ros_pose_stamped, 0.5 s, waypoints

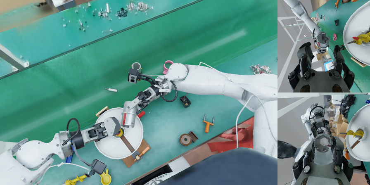R 362 -28 298, -20 97 14, -3 14 -99, 54. L 321 47 318, -6 -95 -32, 7 32 -95, 69. Camera 216 4 910, 29 -14 -95, -44 -90 0
right_pose: {position: {x: 0.3616, y: -0.0276, z: 0.2977}, orientation: {x: -0.653, y: -0.066, z: 0.076, w: 0.751}}
right_gripper: {position: 0.0541}
left_pose: {position: {x: 0.3206, y: 0.0469, z: 0.3184}, orientation: {x: -0.048, y: -0.811, z: 0.583, w: 0.004}}
left_gripper: {position: 0.0688}

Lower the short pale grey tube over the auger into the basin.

right_pose: {position: {x: 0.3621, y: -0.0282, z: 0.2989}, orientation: {x: -0.652, y: -0.066, z: 0.075, w: 0.752}}
right_gripper: {position: 0.0131}
left_pose: {position: {x: 0.3179, y: 0.0366, z: 0.3154}, orientation: {x: -0.055, y: -0.808, z: 0.587, w: 0.002}}
left_gripper: {position: 0.0693}
